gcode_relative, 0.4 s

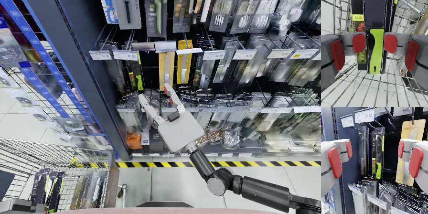R 550 42 992, 84 50 19, 51 -86 1, 106. L 150 648 539, 3 4 -100, 26 -97 -3, 22. Base. Camera 80 1 1461, 64 2 -77, 0 -100 -2

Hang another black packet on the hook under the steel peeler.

T2 G91 G1 X7.5 Y-37.4 Z27.6 A7.1 B-5.4 C19.2 S21.1
M100 (base) 0.0 0.0 0.1
